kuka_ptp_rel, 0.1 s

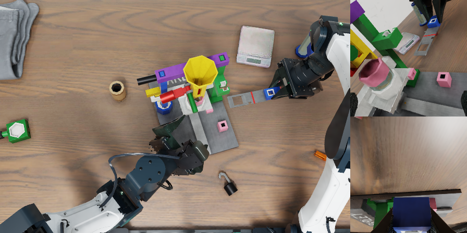R joints -7 124 97 -74 -26 68, 378 -228 88, -10 46 -88, -98 -20 1, 26. L joints -51 75 13 48 -9 27, 246 -3 151, 74 -63 -25, -66 -58 -48, 90. Camera 22 38 925, 33 0 -95, 0 -100 0

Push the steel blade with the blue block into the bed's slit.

R: PTP_REL {A1 0.71, A2 0.86, A3 1.63, A4 -1.11, A5 -0.14, A6 0.16}
R: GRIP(0.6)
L: GRIP(91.0)
